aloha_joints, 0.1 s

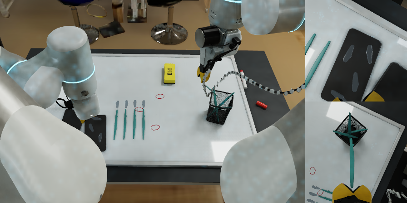R joints -159 85 -9 127 -28 43 169, 627 -145 263, 0 1 -100, -94 -35 0, 6. L joints 133 62 33 120 68 62 32, 622 243 68, 1 0 -100, -41 91 0, 23. Camera 61 34 836, 64 -3 -77, -3 -100 1
[2.327, 1.074, 0.579, 2.100, 1.191, 1.088, 0.564, 0.17, -2.780, 1.476, -0.153, 2.225, -0.490, 0.756, 2.957, 0.05]

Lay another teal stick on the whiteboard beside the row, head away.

[2.327, 1.075, 0.581, 2.103, 1.192, 1.091, 0.555, 0.17, -2.781, 1.474, -0.147, 2.223, -0.490, 0.753, 2.948, 0.00]
